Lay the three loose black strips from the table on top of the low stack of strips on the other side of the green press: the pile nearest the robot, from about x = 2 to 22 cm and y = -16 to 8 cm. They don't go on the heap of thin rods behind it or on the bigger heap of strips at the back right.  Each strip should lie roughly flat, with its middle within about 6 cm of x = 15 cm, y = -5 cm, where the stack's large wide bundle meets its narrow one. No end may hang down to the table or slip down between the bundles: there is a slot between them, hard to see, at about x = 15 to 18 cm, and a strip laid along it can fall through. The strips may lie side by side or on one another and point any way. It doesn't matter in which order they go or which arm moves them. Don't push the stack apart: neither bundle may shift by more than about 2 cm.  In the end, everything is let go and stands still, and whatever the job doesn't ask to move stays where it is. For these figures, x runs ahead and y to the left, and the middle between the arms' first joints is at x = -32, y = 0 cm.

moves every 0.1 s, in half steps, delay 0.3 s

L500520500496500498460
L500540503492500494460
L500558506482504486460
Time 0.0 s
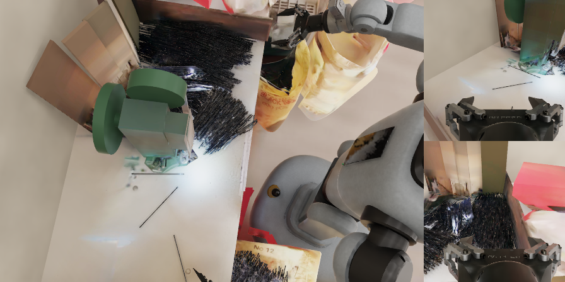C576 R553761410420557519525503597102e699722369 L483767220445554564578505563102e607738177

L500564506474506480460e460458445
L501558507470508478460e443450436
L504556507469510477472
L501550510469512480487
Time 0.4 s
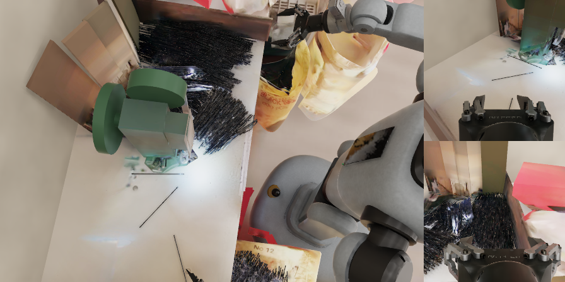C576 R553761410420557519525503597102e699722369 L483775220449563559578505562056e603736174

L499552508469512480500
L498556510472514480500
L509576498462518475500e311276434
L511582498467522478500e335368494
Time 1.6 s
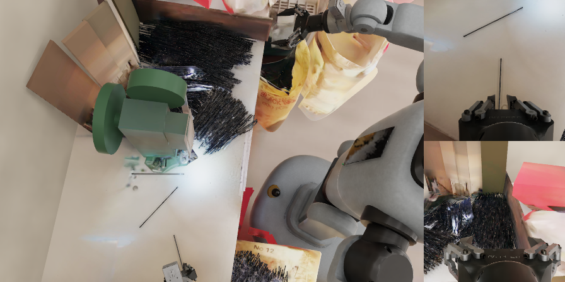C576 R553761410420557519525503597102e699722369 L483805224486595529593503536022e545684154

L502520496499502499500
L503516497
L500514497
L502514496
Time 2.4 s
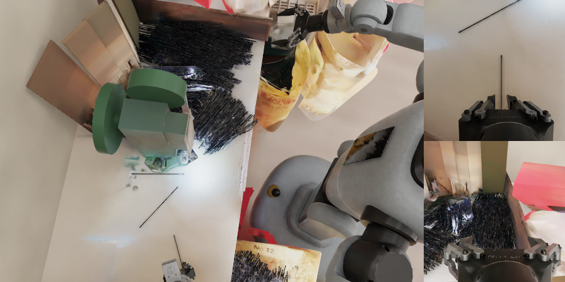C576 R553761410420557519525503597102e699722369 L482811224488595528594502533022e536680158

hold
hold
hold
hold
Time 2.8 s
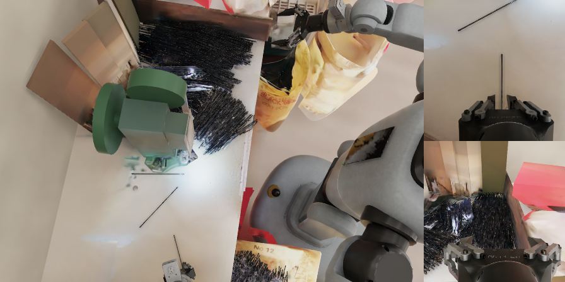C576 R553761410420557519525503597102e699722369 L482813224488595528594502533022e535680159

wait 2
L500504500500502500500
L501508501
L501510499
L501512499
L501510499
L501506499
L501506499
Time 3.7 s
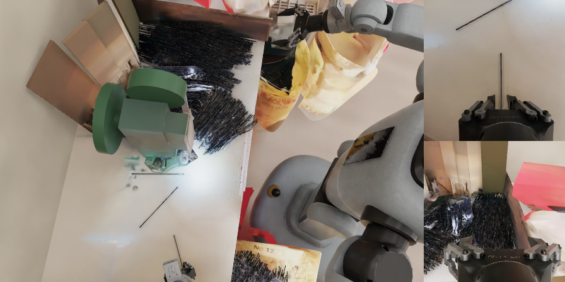C576 R553761410420557519525503597102e699722369 L482815224488595528595502532022e533679160

L500506500
L500506500
L500506500
L499506499
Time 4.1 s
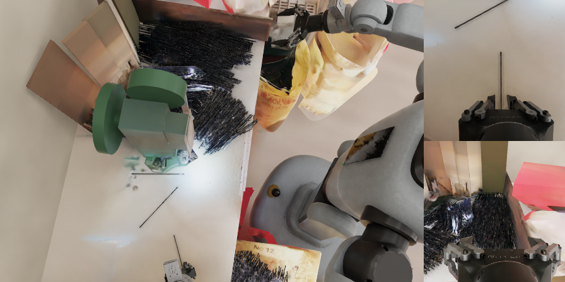C576 R553761410420557519525503597102e699722369 L483816224488595528595502532022e532679161

L499506499
L499506499
L501506499
L501506499
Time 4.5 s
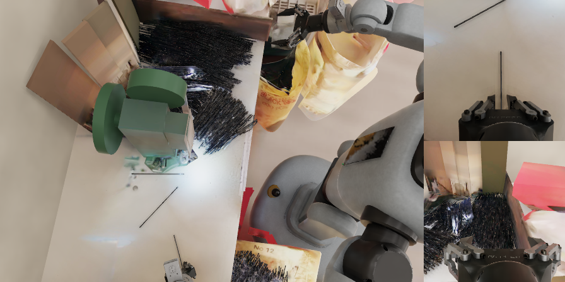C576 R553761410420557519525503597102e699722369 L482817224488595528595502532022e530678162

L500506500
L500506500
L500506500
L501506499
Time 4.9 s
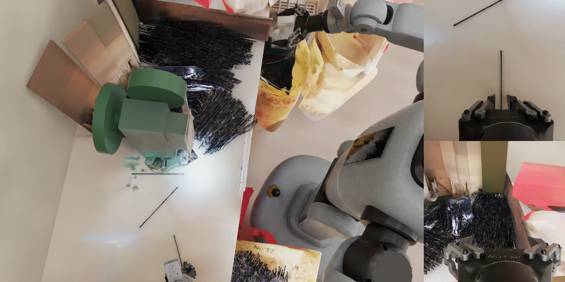C576 R553761410420557519525503597102e699722369 L483818224488595528595502532022e529678163

L501506499
L500500500
L500500500
hold
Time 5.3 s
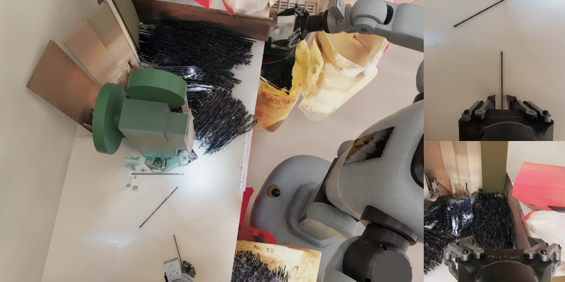C576 R553761410420557519525503597102e699722369 L482819224488595528595503532022e528678164

hold
hold
hold
L500502497501500501495
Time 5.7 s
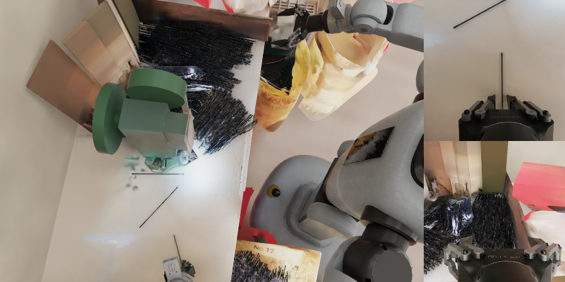C576 R553761410420557519525503597102e699722369 L482819225488595528595502532022e527677164

L501506499501500501495
L501508499500500500491
L504506499499500499494
L504502499500500497484e500500500
L504500499500502500487e501500499
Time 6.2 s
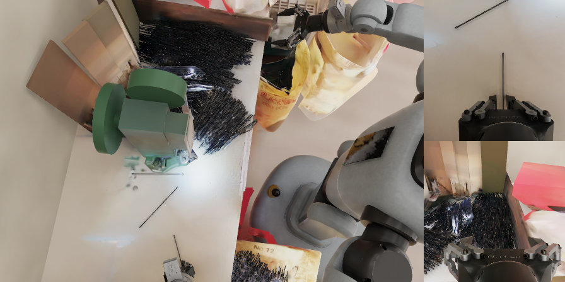C576 R553761410420557519525503597102e699722369 L481819225487595529595503532017e527678164

L503500503500500500494
L503500503
L501500504
L501498504
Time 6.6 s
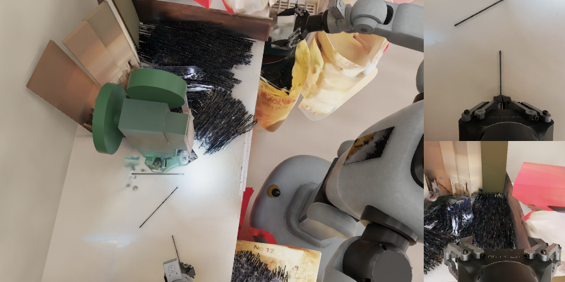C576 R553761410420557519525503597102e699722369 L482819224488595528595503532003e528678164

L501490504
L501478504
L498456507
L494440511
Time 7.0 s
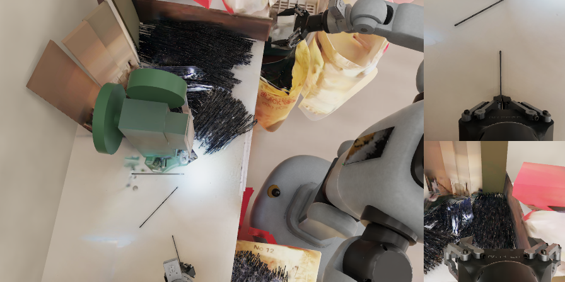C576 R553761410420557519525503597102e699722369 L482819224488595528594503533003e528678164

L493458514
L495484515
L497502508
L495504507
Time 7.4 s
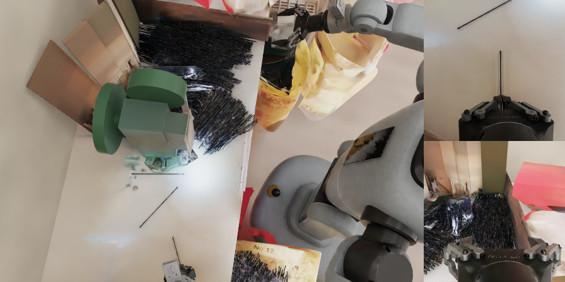C576 R553761410420557519525503597102e699722369 L482812223488596527594503533003e535680159

L500500500
L500500500
hold
L497498505
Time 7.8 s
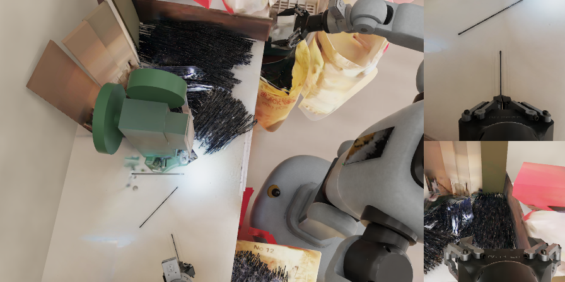C576 R553761410420557519525503597102e699722369 L482811225488595528595503532003e535680159

hold
hold
hold
hold
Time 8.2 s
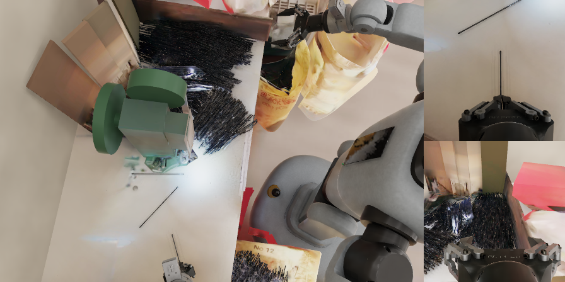C576 R553761410420557519525503597102e699722369 L482811225488595528595503533003e535680159

L506490516
L512482532
L519478558
L521482569
L525484574
L530488567
L531492566499500499498
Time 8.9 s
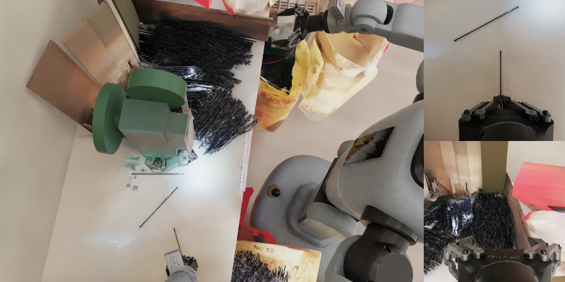C576 R553761410420557519525503597102e699722369 L484809232487595528594503534003e533679160

L533494567
L530494570
L528494568
L528494568
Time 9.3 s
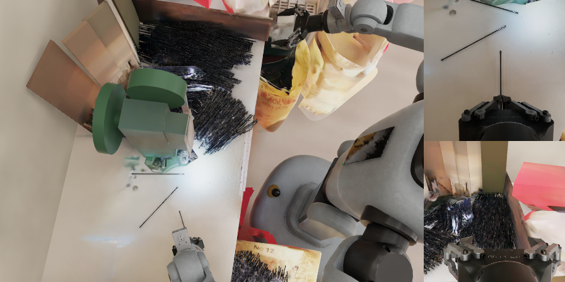C576 R553761410420557519525503597102e699722369 L489807245487595527594503534003e525676166

L527494570503500500497e445470565
L527494570e442466573
L522494564
L523496565
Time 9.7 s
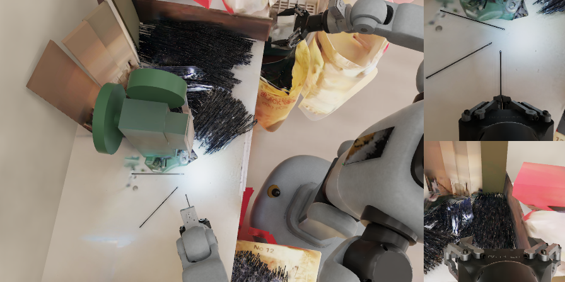C576 R553761410420557519525503597102e699722369 L494806259487595528594502535003e515673176

L525498568
L525498571500500500497e458482585
L525498571e459478592
L521496567
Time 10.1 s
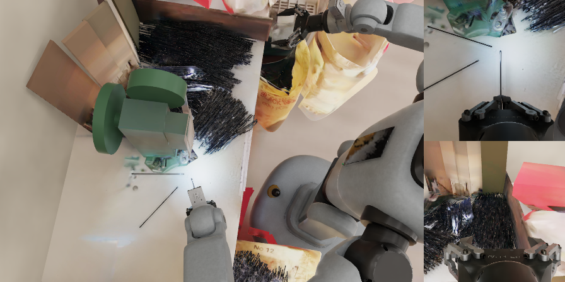C576 R553761410420557519525503597102e699722369 L499805272487595528594502535003e505668190

L519498566
L517498570
L516498569e479494582
L514500570500498500497e483492584
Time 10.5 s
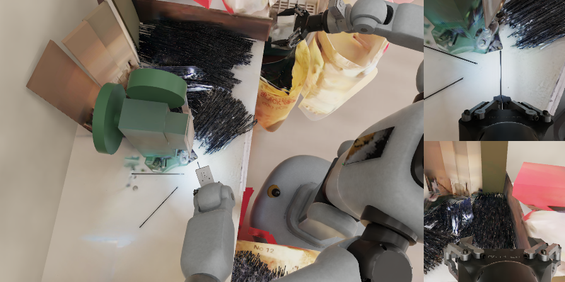C576 R553761410420557519525503597102e699722369 L504805286487595527594502535003e498666207

L513500569
L510500571
L513500572
L510500571
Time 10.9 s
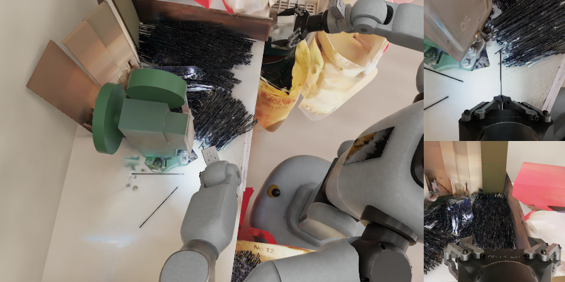C576 R553761410420557519525503597102e699722369 L508805300487595527593502536003e494666222

L511502573e501500577
L510502571e504496580
L507502571501498501497
L503502572
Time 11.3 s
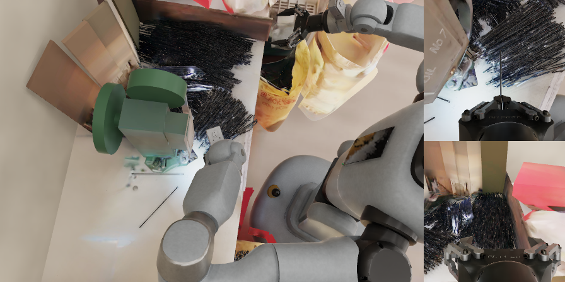C576 R553761410420557519525503597102e699722369 L511805314488595527593502536003e493668235

L508504573
L505502573e514504570
L504504574e517504570
L501504574
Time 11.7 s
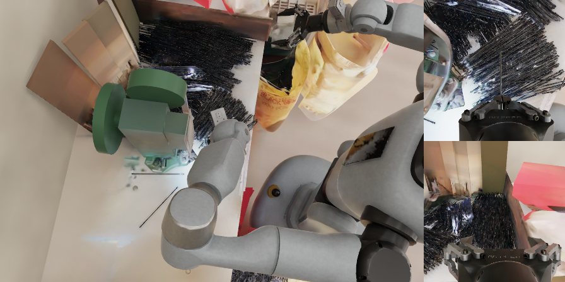C576 R553761410420557519525503597102e699722369 L514806328487595527593502537003e494669250

L500506567
L500502545
L498504537500498500497
L499506535
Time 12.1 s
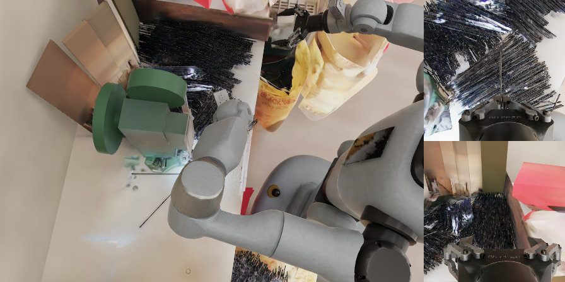C576 R553761410420557519525503597102e699722369 L515807342487595527593502537003e497671262

L502504538
L500502530
L499502520
L502504517
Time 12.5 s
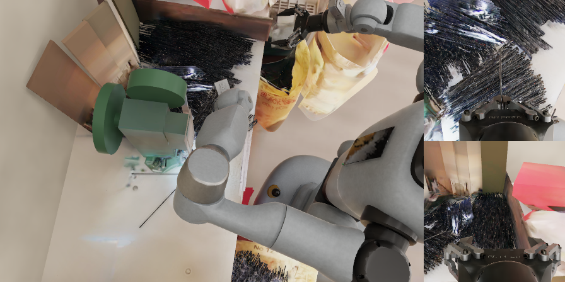C576 R553761410420557519525503597102e699722369 L516809350487595527593502537003e499674269

L500504516
L502504514
L501504513
L502504511
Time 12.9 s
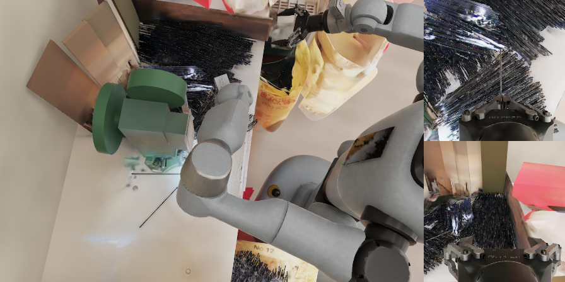C576 R553761410420557519525503597102e699722369 L516809354486595527593503538003e500675272

L503502513
L502502511
L502500509
hold
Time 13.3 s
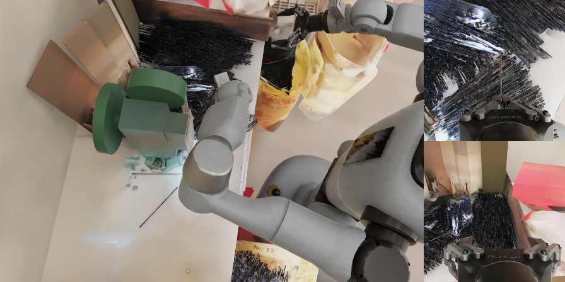C576 R553761410420557519525503597102e699722369 L516810356486595527593503538003e501676273

hold
hold
hold
hold
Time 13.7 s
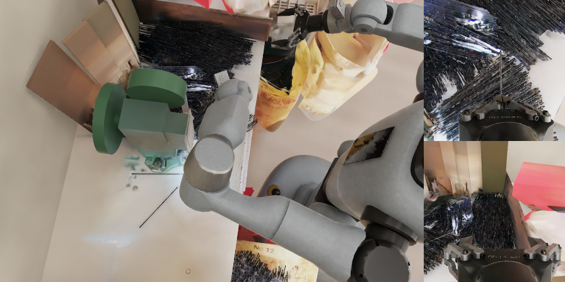C576 R553761410420557519525503597102e699722369 L516811357486595527593503538003e501677274

hold
L500500500500498500514
L500500500500498500510
L500500500500500500508
L500500500
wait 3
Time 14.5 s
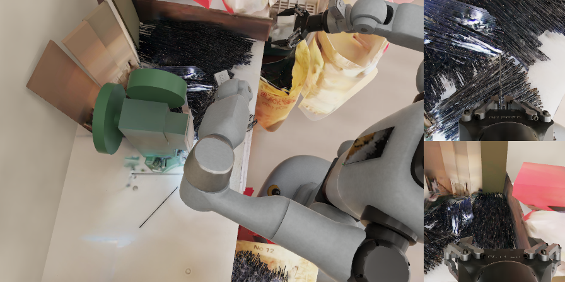C576 R553761410420557519525503597102e699722369 L516810357487595527592502538012e501677274

L499492499
L499482499
L501476483500504500500
L505474466501508501500
L512480444500514500509
L516486430499516499509
L512490423497518500507
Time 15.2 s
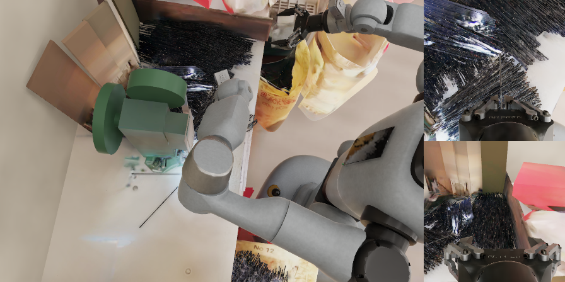C576 R553761410420557519525503597102e699722369 L516807355487595528593502537012e500674272

L512492423499518501500
L510492424500518500500
L510494424499518499500
L505494424499518499500
